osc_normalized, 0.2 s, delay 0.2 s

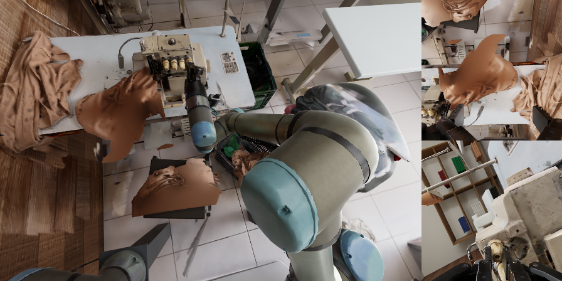R 687 34 185, 99 3 -16, -16 40 -90, 17. L 373 412 436, 49 0 -87, 0 100 0, 88. Camera 229 64 702, 29 -12 -95, -15 -99 8

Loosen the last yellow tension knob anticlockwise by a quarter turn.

[0.000, 0.000, 0.000, -0.524, -0.014, 0.085, 1.00, 0.000, 0.000, 0.000, 0.000, 0.000, 0.000, -1.00]
